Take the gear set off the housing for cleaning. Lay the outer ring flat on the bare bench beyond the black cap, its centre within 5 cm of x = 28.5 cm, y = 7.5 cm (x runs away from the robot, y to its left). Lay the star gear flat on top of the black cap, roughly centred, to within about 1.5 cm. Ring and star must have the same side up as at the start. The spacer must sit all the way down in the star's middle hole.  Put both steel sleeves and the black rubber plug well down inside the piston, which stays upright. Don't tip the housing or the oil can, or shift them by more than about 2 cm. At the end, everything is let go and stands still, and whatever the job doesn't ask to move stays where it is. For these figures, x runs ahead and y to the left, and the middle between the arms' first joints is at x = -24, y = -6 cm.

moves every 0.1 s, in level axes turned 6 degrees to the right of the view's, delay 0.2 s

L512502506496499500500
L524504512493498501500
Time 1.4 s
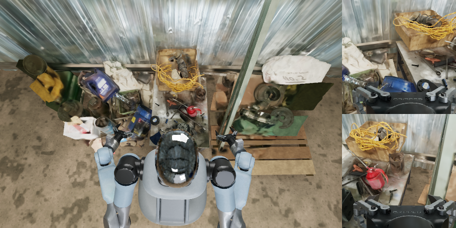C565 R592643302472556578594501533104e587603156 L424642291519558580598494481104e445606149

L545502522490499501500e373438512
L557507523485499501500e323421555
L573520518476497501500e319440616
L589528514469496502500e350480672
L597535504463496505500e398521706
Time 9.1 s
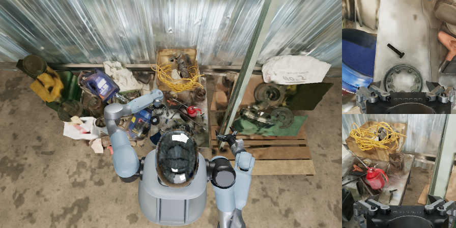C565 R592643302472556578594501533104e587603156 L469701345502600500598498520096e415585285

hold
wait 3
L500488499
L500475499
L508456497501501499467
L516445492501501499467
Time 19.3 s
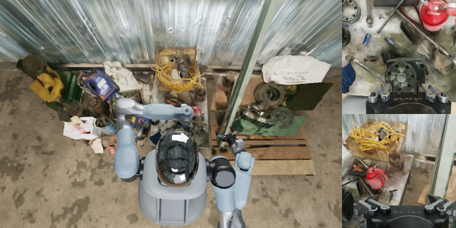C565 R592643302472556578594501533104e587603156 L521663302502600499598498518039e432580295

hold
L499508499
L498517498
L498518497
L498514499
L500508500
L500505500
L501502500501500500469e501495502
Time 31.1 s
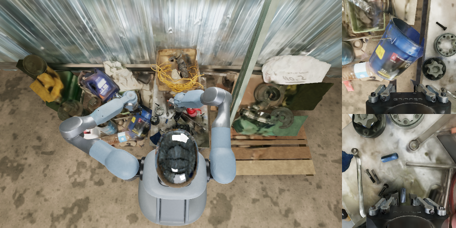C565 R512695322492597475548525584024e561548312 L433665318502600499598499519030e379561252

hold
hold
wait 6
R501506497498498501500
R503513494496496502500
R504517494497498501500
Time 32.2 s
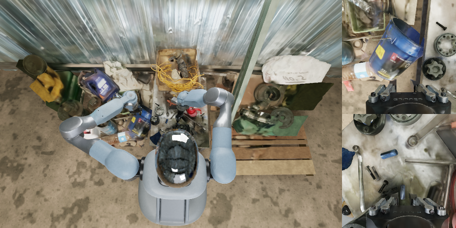C565 R514695322489595472547530583024e564550312 L433665318502600499598499519030e379561252

R503516496
R500512497
R500510498
R501508499
R501506499e493501500
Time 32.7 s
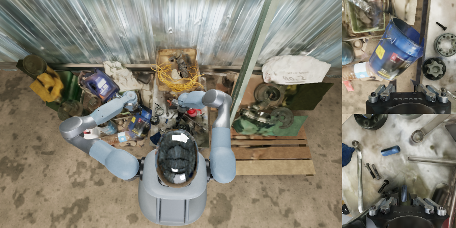C565 R514701319488594468545534583024e563555312 L433665318502600499598499519030e379561252

R501505499501500499490e493500500
R502504500501499499490
R502502500500499500480
R501501499500500500485
R501501500500500499489
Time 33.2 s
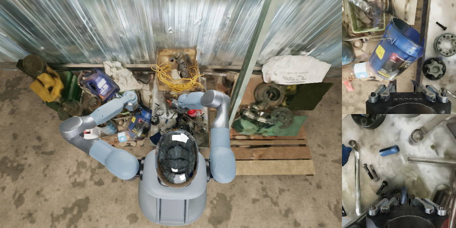C565 R514704319488594469545533583015e561556312 L433665318502600499598499519030e379561252

R501501500500500499489
R501501500500500500489
R501498501
R502494502
R502488504
R503483506
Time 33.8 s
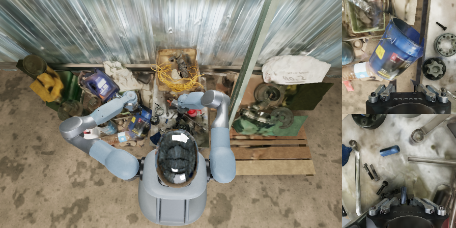C565 R514703319488594469545533583013e561555312 L433665318502600499598499519030e379561252

R502481506
R502480506
R500488504
R499495502
hold
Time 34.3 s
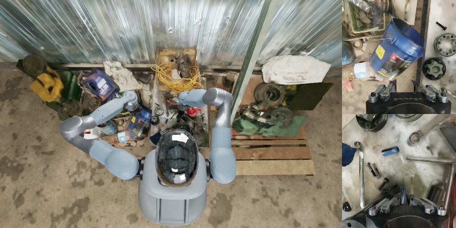C565 R516696321488594469545533583013e563549312 L433665318502600499598499519030e379561252

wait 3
R500485502502503500490
R501472504504507500490
R502453507507511500490
R503441506509514501490
R505433509511516501490
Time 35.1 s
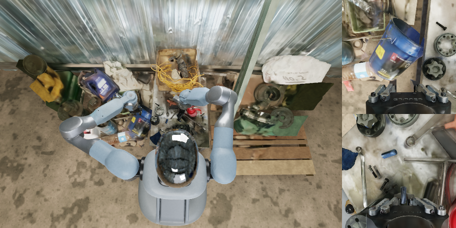C565 R516687324486596474552529581013e568541311 L433665318502600499598499519030e379561252

R508432511511517501490e527437475
R519444524511518501490e524447474
R533458538512519500490
R545478548512520500490
R546490551512518500490
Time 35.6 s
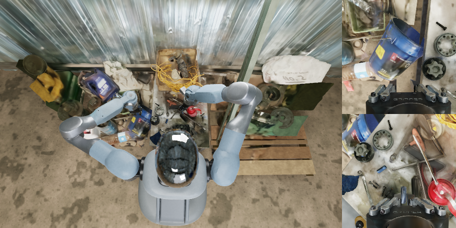C565 R521657333480598499575516564013e583516301 L433665318502600499598499519030e379561252

R550504550511518500490e518503495
R550511551511519500490e517510499
R548517544509517499490
R542520536508515500490
R530515525506511500490
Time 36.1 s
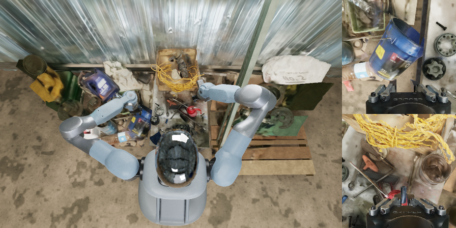C565 R544655358483595526592506539013e594514297 L433665318502600499598499519030e379561252

R522511516504507500490e512515501
R510505509502503500490e509510500
R504502503
R499499502
hold
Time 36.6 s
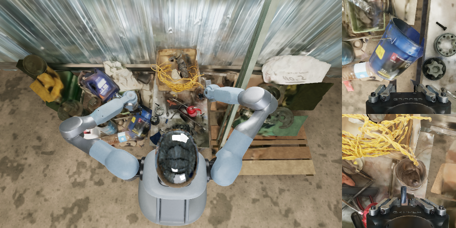C565 R555661367487593535596503526013e599521298 L433665318502600499598499519030e379561252

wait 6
R502504511
R504508521
R506517532
R506525538
R503534531
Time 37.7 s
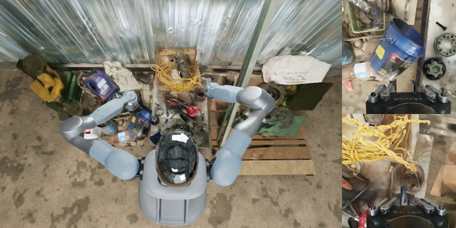C565 R556663373487593535596504526013e598524300 L433665318502600499598499519030e379561252

R499538523e490541514
R497535514e493537510
R498529511
R497524511
R497524511
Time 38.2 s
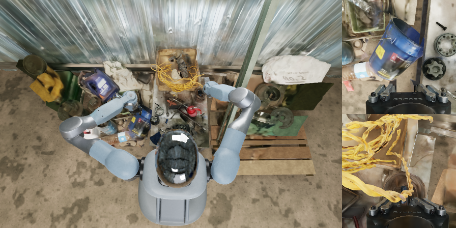C565 R556680384487593535596503526013e592541307 L433665318502600499598499519030e379561252

R498521509
R499517507
R499509504
R499504502
R498501502500500500514
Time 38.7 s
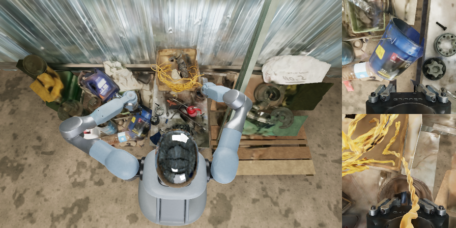C565 R556690388488593535597503526013e587550309 L433665318502600499598499519030e379561252

R498500501500500500510
R498500500500500500508
hold
hold
hold
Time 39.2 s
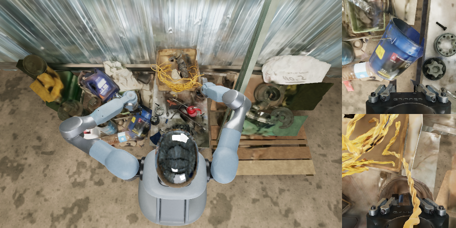C565 R555691389488593535597503526022e587551309 L433665318502600499598498519030e379561252

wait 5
R501487495
R503475491
R505456486
R507445480
R494445469500502501500e532457479
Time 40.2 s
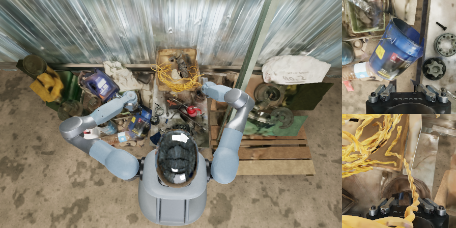C565 R556684386488593535597503526022e589545308 L433665318502600499598498519030e379561252

R482452459499504501500e528465479
R461468448497505502500
R452477447498507501500
R449489444498508500500e501504501
R447494446498507501500e502518505
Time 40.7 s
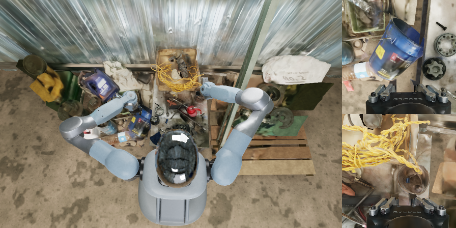C565 R549662369492593535599503516022e599528301 L433665318502600499598498519030e379561252

R445506447497508502500
R445513450497508501500
R445521453497508501500e476547519
R448526457498509501500e478562517
R446530455497509502500
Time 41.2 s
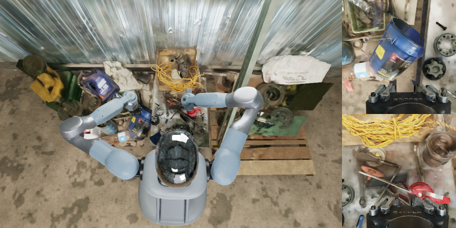C565 R524662344498594534600503499022e591535305 L433665318502600499598498519030e379561252

R445528458497508501500
R449530464498509500500e460562504
R451532466498510500500e463573497
R462543473497509502500
R474547488499505501500
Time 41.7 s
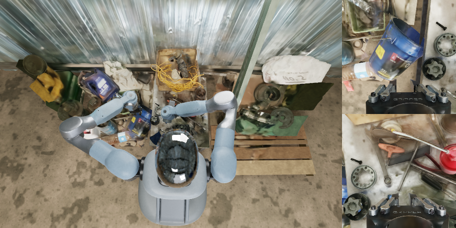C565 R498677323503595531599502483022e574562311 L433665318502600499598498519030e379561252

R493539502500503499500e494545487
R500528505e504540486
R502515503
R501505503
R500500503
